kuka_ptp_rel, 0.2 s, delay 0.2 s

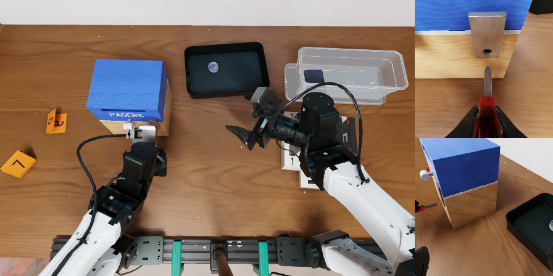R joints 17 76 38 14 -42 -17, 324 -43 205, 47 83 -31, 87 -50 0, 91. L joints -25 54 21 -13 -15 -16, 267 185 102, 73 -2 -68, -3 -100 -1, 12. Camera 62 33 786, 32 0 -95, 1 -100 0

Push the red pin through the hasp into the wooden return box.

R: GRIP(90.7)
L: PTP_REL {A1 0.11, A2 0.62, A3 0.07, A4 1.12, A5 -0.42, A6 0.30}
L: GRIP(0.0)
